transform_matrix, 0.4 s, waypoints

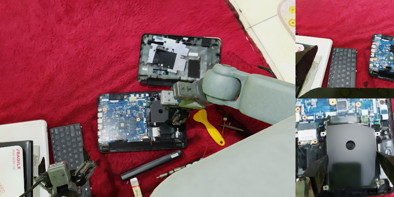R 325 -115 22, 17 39 -90, 92 -39 1, 71. L 302 198 226, 80 -14 -58, -16 -99 1, 101. Camera 101 56 1192, 23 -11 -97, -43 -90 0
right matrix: 0.352 0.920 0.173 0.325 0.833 -0.392 0.389 -0.115 0.426 0.007 -0.905 0.022; gripper: 0.071
left matrix: 0.572 -0.163 0.804 0.302 -0.088 -0.987 -0.138 0.198 0.816 0.008 -0.578 0.226; gripper: 0.101

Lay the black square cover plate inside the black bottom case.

right matrix: 0.347 0.922 0.174 0.322 0.834 -0.388 0.392 -0.121 0.429 0.009 -0.903 0.056; gripper: 0.067
